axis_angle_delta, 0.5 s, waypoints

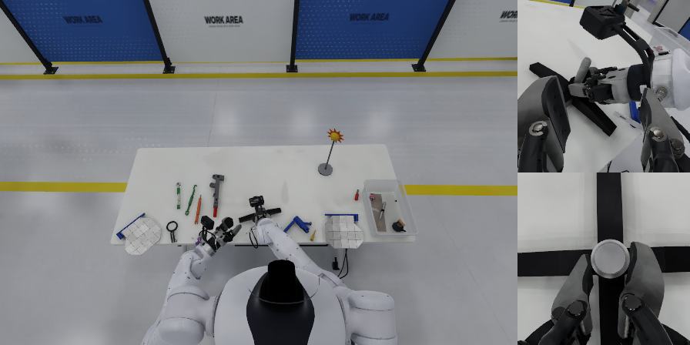R 514 63 44, 70 21 -69, 27 -96 -2, 30. L 407 169 167, 73 -68 3, -62 -65 44, 60. Camera -94 26 1335, 55 3 -84, 2 -100 -3

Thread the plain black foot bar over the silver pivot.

right gripper: 4.5
left position: 0.0 0.0 0.0; rotation: -0.87 0.01 -0.49 0.1; gripper: 6.0
